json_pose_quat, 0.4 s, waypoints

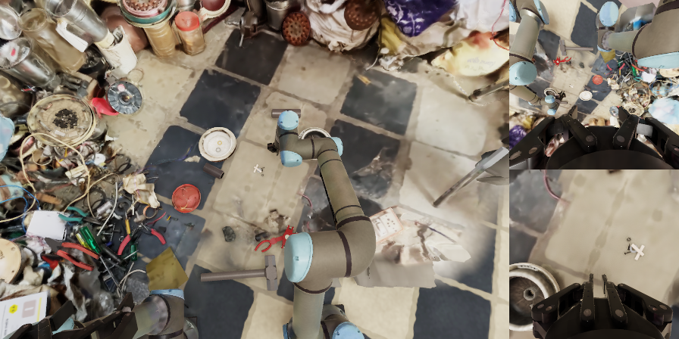R 748 -177 59, -1 0 -100, 4 100 0, 20. L 258 225 724, 47 2 -88, -3 100 1, 87. Camera 320 -19 1151, 31 -3 -95, -7 -100 0
{"right": {"position": [0.748, -0.177, 0.059], "rotation": [0.003, -0.021, -1.000, -0.001], "gripper": 0.020}, "left": {"position": [0.258, 0.225, 0.724], "rotation": [0.243, -0.012, 0.970, 0.007], "gripper": 0.087}}

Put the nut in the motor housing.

{"right": {"position": [0.682, -0.088, 0.039], "rotation": [0.001, -0.048, -0.999, -0.001]}}
